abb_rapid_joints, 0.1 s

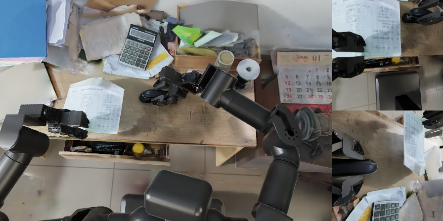R joints -84 -25 79 -87 -54 44 37, 510 102 43, 4 71 -71, 100 -6 -1, 38. L joints 66 81 81 -129 21 28 -86, 334 350 108, 6 -35 -94, -100 4 -8, 10. Camera 69 39 1147, 32 1 -95, 4 -100 0
T_ROB_R: MoveAbsJ [-83.6,-25.3,78.8,-87.2,-53.7,44.3,37.2], vmax, fine, tool0;
T_ROB_R: g_MoveTo 38.4;
T_ROB_L: MoveAbsJ [66.2,81.1,81.1,-128.8,21.1,27.9,-85.8], vmax, fine, tool0;
T_ROB_L: g_MoveTo 9.7;

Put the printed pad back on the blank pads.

T_ROB_R: MoveAbsJ [-83.5,-25.3,78.7,-87.2,-53.6,43.8,37.4], vmax, fine, tool0;
T_ROB_R: g_MoveTo 0.0;
T_ROB_L: MoveAbsJ [65.7,80.1,81.8,-127.0,20.7,26.6,-87.3], vmax, fine, tool0;
T_ROB_L: g_MoveTo 0.0;
